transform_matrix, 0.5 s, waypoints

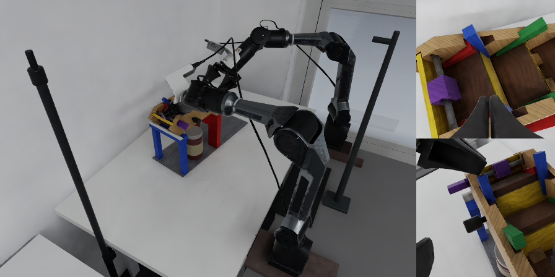R 386 29 296, 38 73 -57, 83 -54 -13, 88. L 435 149 271, 61 -50 -61, -45 -86 25, 0. Camera -27 787 775, 38 -68 -63, -87 -49 0
right matrix: 0.398 0.834 0.382 0.386 0.425 -0.537 0.728 0.029 0.813 -0.128 -0.569 0.296; gripper: 0.088
left matrix: 0.653 -0.446 0.612 0.435 -0.121 -0.859 -0.497 0.149 0.748 0.250 -0.615 0.271; gripper: 0.000

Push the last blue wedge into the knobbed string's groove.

right matrix: 0.398 0.834 0.382 0.387 0.426 -0.537 0.728 0.029 0.812 -0.127 -0.569 0.295
left matrix: 0.655 -0.453 0.605 0.431 -0.123 -0.854 -0.506 0.142 0.746 0.257 -0.615 0.271
